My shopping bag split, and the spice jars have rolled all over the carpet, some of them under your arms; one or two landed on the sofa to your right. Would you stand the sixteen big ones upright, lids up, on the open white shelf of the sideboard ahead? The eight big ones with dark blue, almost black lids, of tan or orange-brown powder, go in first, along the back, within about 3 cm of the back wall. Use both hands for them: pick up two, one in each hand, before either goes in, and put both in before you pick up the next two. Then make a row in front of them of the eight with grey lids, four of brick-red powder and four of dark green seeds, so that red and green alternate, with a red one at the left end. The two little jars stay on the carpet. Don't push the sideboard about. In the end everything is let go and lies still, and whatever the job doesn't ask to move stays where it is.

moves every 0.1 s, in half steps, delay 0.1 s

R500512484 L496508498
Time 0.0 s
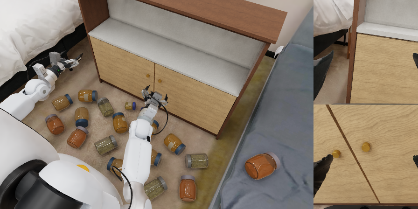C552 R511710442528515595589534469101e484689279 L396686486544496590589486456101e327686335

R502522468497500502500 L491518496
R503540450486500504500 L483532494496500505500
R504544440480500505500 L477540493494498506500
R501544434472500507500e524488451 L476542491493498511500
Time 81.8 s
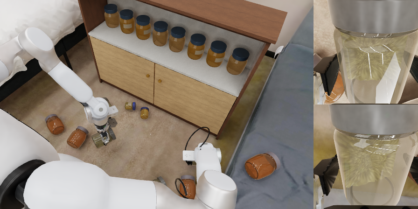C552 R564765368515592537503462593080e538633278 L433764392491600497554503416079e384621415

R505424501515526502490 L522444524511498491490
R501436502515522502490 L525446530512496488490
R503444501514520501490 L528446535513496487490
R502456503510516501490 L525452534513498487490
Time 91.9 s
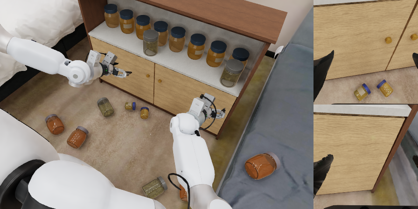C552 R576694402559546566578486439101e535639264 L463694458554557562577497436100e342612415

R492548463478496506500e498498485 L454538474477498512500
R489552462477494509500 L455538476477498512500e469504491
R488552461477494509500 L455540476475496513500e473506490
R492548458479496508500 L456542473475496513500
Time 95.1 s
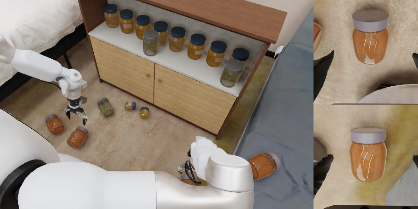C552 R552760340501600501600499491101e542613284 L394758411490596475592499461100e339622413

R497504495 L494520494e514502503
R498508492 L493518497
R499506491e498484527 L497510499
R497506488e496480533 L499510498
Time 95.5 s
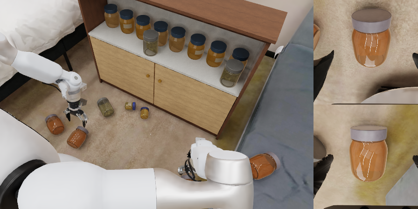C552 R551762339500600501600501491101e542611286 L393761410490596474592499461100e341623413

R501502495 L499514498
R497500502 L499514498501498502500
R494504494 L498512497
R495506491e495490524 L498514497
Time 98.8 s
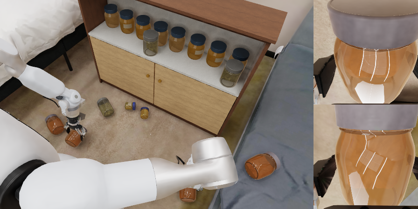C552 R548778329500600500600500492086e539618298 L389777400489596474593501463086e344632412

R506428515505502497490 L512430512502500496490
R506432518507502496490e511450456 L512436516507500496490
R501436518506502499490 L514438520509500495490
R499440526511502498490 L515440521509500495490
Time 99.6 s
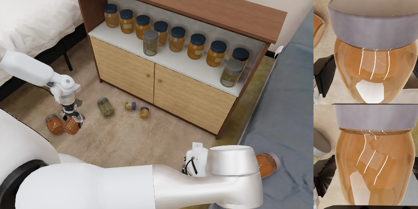C552 R547754338504599510599497490086e542601284 L392755408493599487593502463086e332619411

R497458530511502496490e499474482 L515460529511500496490
R500476516508502498490e500482496 L510476517507500496490
R501490509 L509488507
R502496503 L504494502
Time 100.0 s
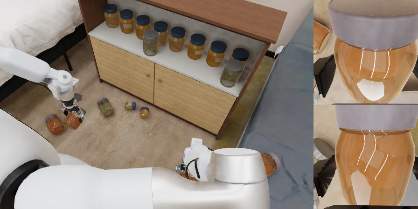C552 R547749341506599515599496488086e542597281 L393750412495600491593501463086e329616410

R500498504 L504496502
R500498504 L504496502
L504496502
hold
hold
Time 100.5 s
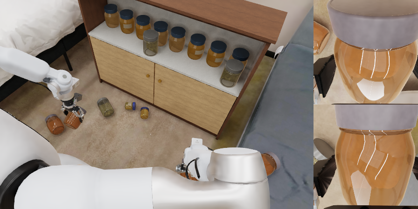C552 R547749341506599515599496489086e542597281 L394750412496600492593501463086e328616410

hold
hold
R498484513 L502486508
R495468524 L503472517
R492442545500504500490 L510450536
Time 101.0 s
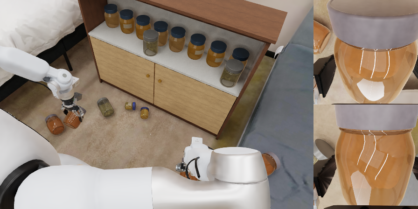C552 R546746343506599515599496488086e541595281 L394747413496600491593501463086e328614410

R491422559500508500490 L513434548
R488408574503510501490 L516420562506498499490
R489402579504510500490e484438528 L516414570512496497490
R487402580504510500490e480430540 L519412570519498493490
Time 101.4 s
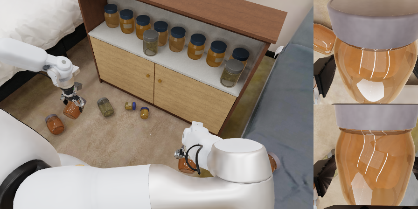C552 R543731354504599514598499479086e540588283 L395733424495600494593502464086e325609408

R490400581502508499490 L521414567524500490490
R491404582505510497490 L519416568530498487490
R489406583509510495490 L520416569532498488490e459492473
R486420571515508494490e474440523 L519424563531498489490
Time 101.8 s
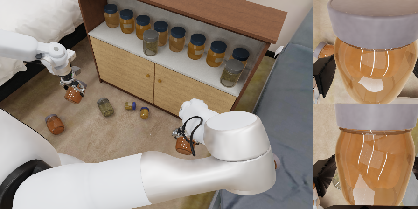C552 R540712369507598516595499470086e536577288 L398716438502599515594503465086e318604405

R486430562519506493490e477444512 L521432555528500488490
R491438547521504492490 L517442548523500491490
R490442550527506491490 L516446546521498492490
R486446548527506491490 L514450547521498492490
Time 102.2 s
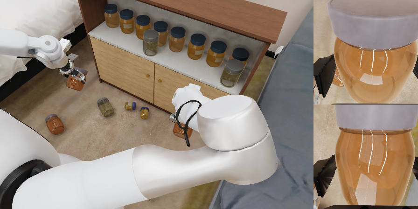C552 R538700381513594532594499465086e533570288 L402704448508595532594503466086e313603401

R481448546525504492490e498492478 L513452546521500492490
R483448550527502491490 L514452547520500490490
R483450550527500491490 L516452546520498490490
R483452550525498492490 L515452549521498492490
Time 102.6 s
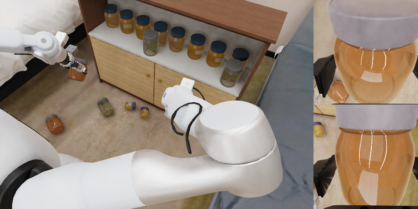C552 R535689391520585549593499463086e533569284 L404695458513588545594502467086e311603400

R481452551524498490490 L515452549521500492490
R482452552526500489490 L515454549521500492490
R478458553526500489490 L514454550521498492490
R477464551524498490490 L515456549520498490490
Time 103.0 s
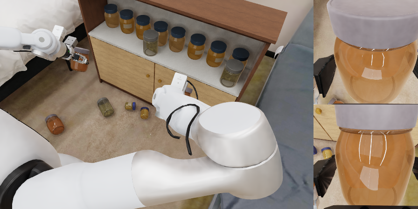C552 R532678402527572564593499462086e534570285 L407686467517580557595502468086e311602399

R475466552524498490490e505518525 L516454551520500490490
R475466552524500490490e505520532 L516456554521498492490
R472470554524498490490 L515456556523498491490
R470474555524498490490 L518458554521500492490e505514504
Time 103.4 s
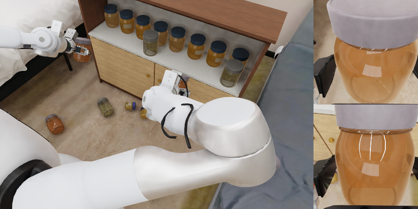C552 R528669413532556577593499462086e534573291 L411677477522569569595501468086e311603399

R469476558524498490490 L515462552519500493490e505516504
R469480561523498488490 L517462553520498490490
R469482561523498488490 L517464553520498490490
R465488563524498490490e495546566 L518464554521500492490
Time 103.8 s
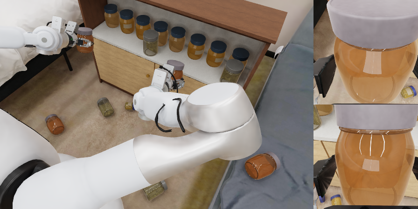C552 R524663425535538586593499462086e532577303 L414670488525558578595500469086e312605401

R463492564524498490490e497558565 L518466557521500492490
R464502561523500491490 L517474560521500492490
R462506562523498491490 L517482560520500495490
R463508566523496491490e489582560 L516494562519498496490
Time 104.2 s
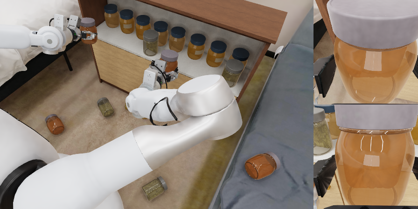C552 R518659438538518591592499462086e530587316 L418663499528544585595500468086e316606403

R471510569522498489490e492598549 L519498563519500493490e531526521
R494522564518502494490 L519506563518500494490e533530520
R504526565514502496490 L516510562513498495490
R510516571510500497490e492580521 L519510563511498496490
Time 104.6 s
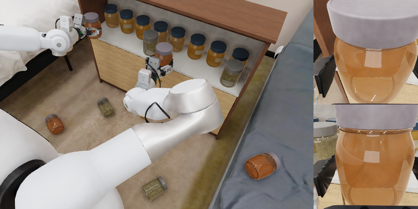C552 R515660451538503592593499462086e527601325 L422664511530533590595500468086e323610407

R514512571505498497490e497582507 L519508563510500497490
R532516562 L516508558506500499490
R537520555 L512506551
R515508537e493546504 L508500533
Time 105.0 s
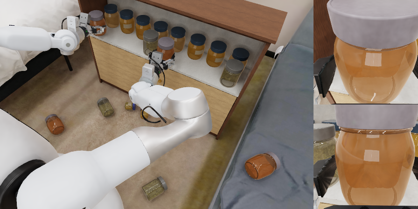C552 R519662464537501593593499463086e526612329 L425667522530529591595500468086e329613411

R510504532e496548498 L506500522e512514504
R516510530 L505500520e511516503
R519510521 L504500514
R509506515 L504500514
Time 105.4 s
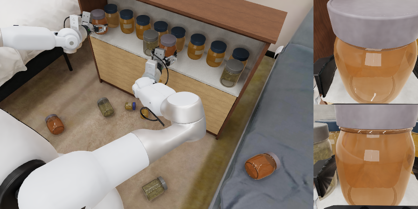C552 R521663470537500593593499463086e524618330 L426667526530529591595500469086e332615412

R505506516e496530500 L506502515
R506510515e495534499 L506504515
R509514511 L505508513
R508514505 L503504510
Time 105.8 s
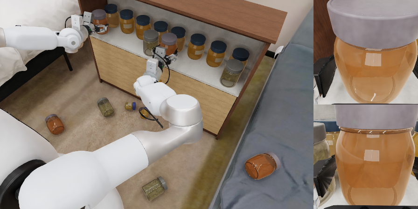C552 R522664473537500593593499463086e523622330 L427669528530529591595500468086e334616412

R501510506 L502504508
R501510506 L502504508
R503510505e496526498 L501506506
R502512503e497530495 L503506505
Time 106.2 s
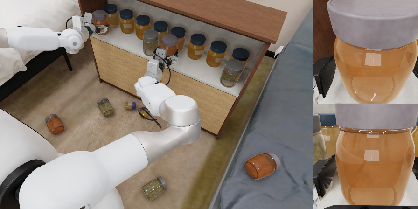C552 R522666475537500593593498463086e522624331 L427671529530529591595500469086e336616413

R503516501 L503508505
R504516500 L502506503
R501506502
hold
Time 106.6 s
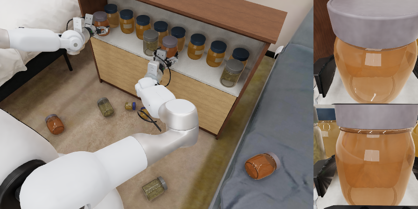C552 R523669475537501593593499463086e522627330 L427672529530529591595500469086e336617413

hold
hold
hold
hold
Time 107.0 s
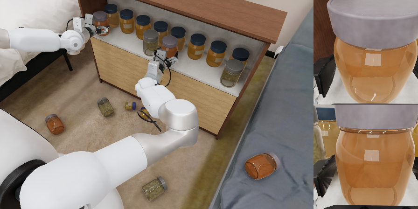C552 R523668475537501593593499463086e522627330 L427672529530528591595500469086e336617413

hold
hold
R500500500500500500514 L500500500500500500514
R500500500500500500510 L500500500500500500510
R500500500500500500508 L500500500500500500508
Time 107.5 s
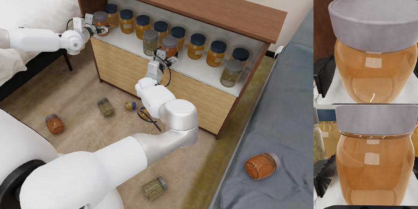C552 R523668475537500593593499463094e522627330 L428671530530527591595500469093e336617413

R499506498 L499506498
R499506498 L499506498
R499504498 L499504498
L499504498
R493502481 L494500482
R487498463 L488494465
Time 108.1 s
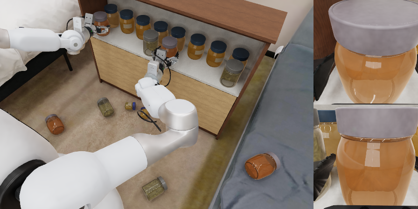C552 R522668474537500593593499463095e523627329 L427672528530528591595500469095e335617412

R480496447 L483488447
R478494436e529506455 L482482439
R479500429e529514448 L479488433
R485514425 L478494432
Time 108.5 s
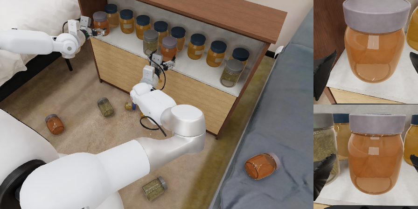C552 R517666462537499593593499463095e527626323 L423669517530528591595500469095e327615409

R488526426494500506500 L473510435497500502500
R489530430492500510500 L470520439492500502500e457508474
R498538434490500511506e523514442 L469534448489500504506e462510476
R502546436487498513506e523516437 L467546457486500504506
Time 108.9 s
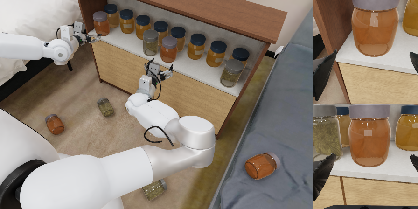C552 R514671449536505593593501464097e532627313 L417673506529532590595501469096e319615405

R506554436482498517500 L468552461482498506505
R507552438482500520500 L466552462481498507500
R505544439480500521500 L469550463481498507500
R505546439480498521500 L465552465480498505500
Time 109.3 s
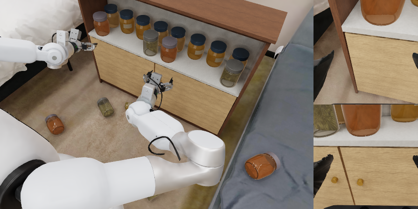C552 R514683437533523592593510464101e536628302 L411684498526545585595501470100e314615402

R508540439482500520500 L467550464479498503500
R510542438479502519500 L464550463479496503500
R505542441479502519500 L466548462478492499500
R507540442480502521500 L466550462477490497500e481510483
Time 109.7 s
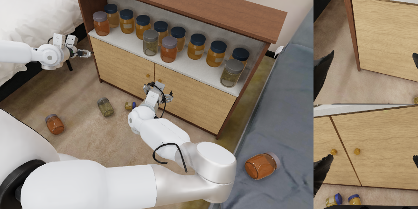C552 R514693426528541587591518463101e539625292 L404694490523559578596497474100e311615399

R506538443480502521500e508496447 L464548463479488496500e481512483
R509538441481502518500e506498448 L464548463477486493500
R506544440479504519500 L464548463477486493500
R507548438478504518500 L464546463478486494500
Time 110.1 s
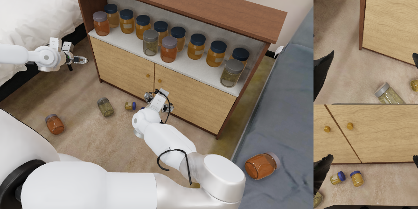C552 R514702414521558579587525458101e540624284 L397705483519570569598490484100e308616396

R506542443478504518500 L464548463477486497500
R505544441478506518500 L464546463477486497500
R505540446480506517500 L462544464479484496500
R504542444478504518500 L460546464477484497500
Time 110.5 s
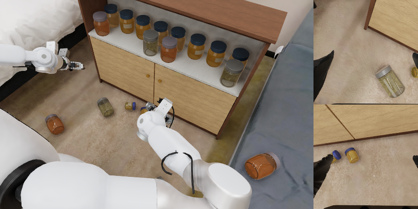C552 R513712403514572568582529451101e541622278 L390714474515580558599485496100e306616395

R506542443478506518500 L460546464478484499500
R510540443479508515500 L459544466481482500500
R508542444479506515500 L461544465478482499500
R506544443477506516500 L460546464478482499500
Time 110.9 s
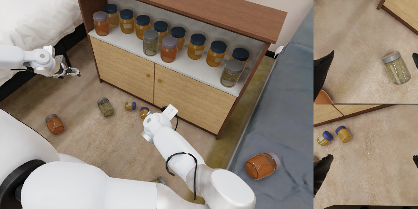C552 R513721391506584554577531444101e541621274 L383724466510589545598484511100e305616394

R507546442476508514500 L458544465479482501500
R507546442476508514500 L459544462479482501500
R505548441474508515500e498512492 L459544462480482502500e496516493
R507548442473508514500e497516495 L456546461480480502500e497518495
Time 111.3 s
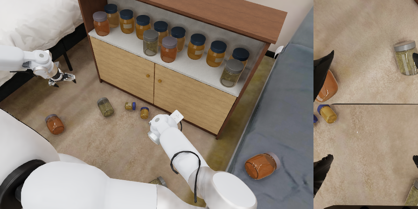C552 R513731379498592538570528435101e541622273 L375733458504595532596487526100e305618393

R503548442475508513500 L459546459480480502500
R500548442475508513500 L458544460480480505500
R498548443475508513500 L462542460481482504500
R501548443475508513500 L461542462481482504500
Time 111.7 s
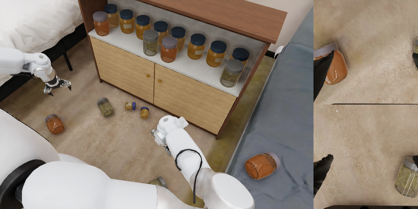C552 R513740367491597521564522426101e540624274 L368742450499598519591493540100e305620393

R501548443474508511500 L457544458484480505500
R503550442474508511500 L458542460488480503500e493522488
R498550443474506511500 L457544456489482502500e487522482
R500550442473508509500 L456544457492480502500
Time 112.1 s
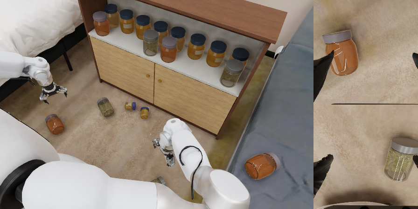C552 R513750355483598503558513420101e540627277 L360750441496600509585499553100e304623392

R499548444476506507500 L458540457497484502500
R498546445481504507500e490534503 L462536460500488500500
R497530464489504504500e492530495 L474522471498494501500
R495528468490504503500 L479516477498496501500
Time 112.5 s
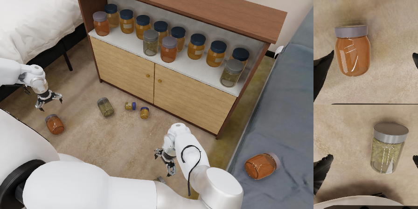C552 R514757346479597491555504416101e539631279 L353757434495600507580500560100e302624389

R496528465490502503500 L487512487e489510486
R498522473494502501500 L486510485e489512486
R497516479 L490508487
R497514483498500501500e495516487 L491508489500498500500
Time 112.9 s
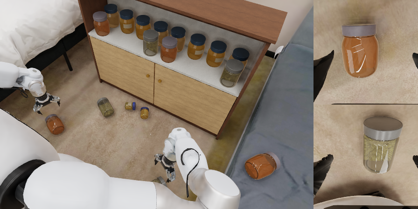C552 R513761341478597488554502416101e538633278 L351759432495600507579500561100e300625387

R499516479e494518485 L488510488
R497516479497502502500 L487510487
R499510482 L491506489
R500508488 L492504491
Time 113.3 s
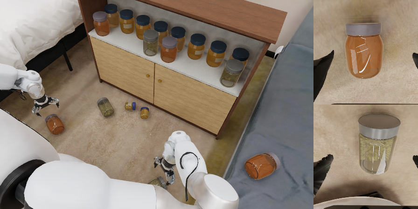C552 R513764338477596486554501416101e537635277 L350761430495600507579500562100e299625386

R500508488 L493506492e493510488
R502508487 L490508492498498501500e492512486
R502510485 L491508489
R501510486e495512484 L491508489
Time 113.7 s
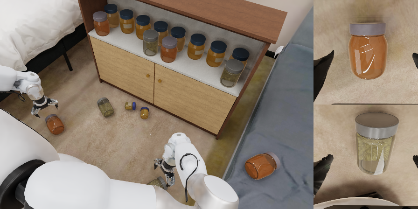C552 R513765337477596486554501416101e537636276 L348762429495600507578500562100e299626385

R501508486e494514485 L493506492
R498506489 L495502496
R499504491
hold
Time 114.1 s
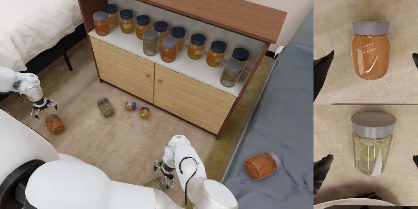C552 R513766335477596486554501416101e537637274 L348763428495600506578500562100e298626384

hold
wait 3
R493514497 L502516496
R486526492 L505530492
R478538487498502501500 L507542489500498500500
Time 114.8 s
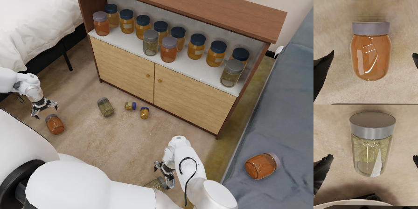C552 R512768334477596486553501415101e536639274 L348765427495600507578500562100e299628385

R476542487 L507546489
R478538487 L506542490
R481532488 L505536492498498501500e506538490
R485530490 L502534496e505540485
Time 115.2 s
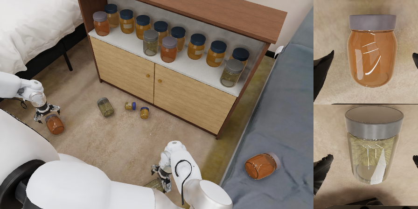C552 R509776332477596486553501415101e535642275 L349773426494600507577500563100e302634385

R485532490e489526497 L506534494
R483532491e486526497 L503534493
R479532489 L503534498
R482532490 L502534496
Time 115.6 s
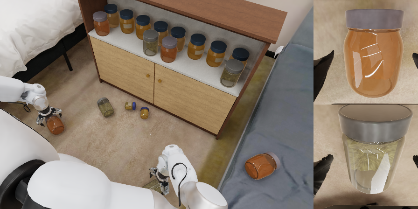C552 R506781330477596486553500415101e533646276 L350780425495600506577500564100e303640383

R484532493 L501534495e508534486
R490528494 L500530500e504534484
R493524497 L498526501
R495514499500502500465 L500514500500500500466
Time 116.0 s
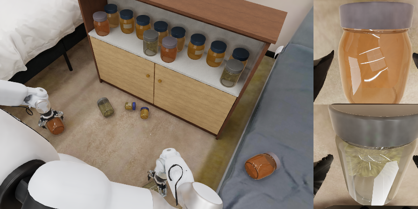C552 R505787330477596486553500415101e532649277 L350786425495600506577500564100e305645382

R491506496500502500465 L503504498502500499466
R492498498500500500473 L505496497502500499473
R495494499500500500488 L503494498500500500481
R498482501500500500487 L503484501500500500481e491502489
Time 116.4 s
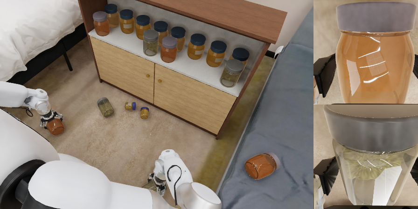C552 R504787329477596486552500415080e531649276 L350786423495600506577500564086e304645381

R502472503500500500487 L501474506500500500481e487496487
R506448510 L505448504
R508430514 L505428504
R510426517 L510422508502508499490
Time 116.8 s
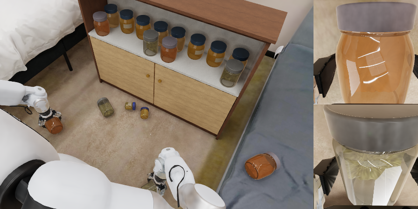C552 R504779328476596485553499415080e533645274 L350777423494600505577501564086e301642380

R509430518504498500490 L512426509502512499490
R509434523e507478477 L517432509502516499490e482470492
R508436525503496501490e506484483 L520438509500518500490e486478492
R504440530505496501490 L523446507500518500490
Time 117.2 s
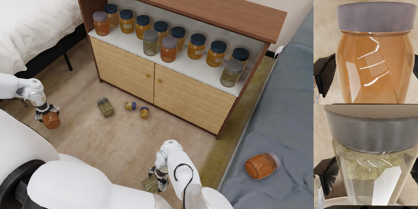C552 R505766331477596485554500416080e535640270 L352764423494600505583502556086e298634379

R502442531505494501490 L527448510502518499490
R507440540509492499490 L533446513502520499490
R510442548510492497490 L537446515501522502490
R507450543510494497490 L537452515502520499490
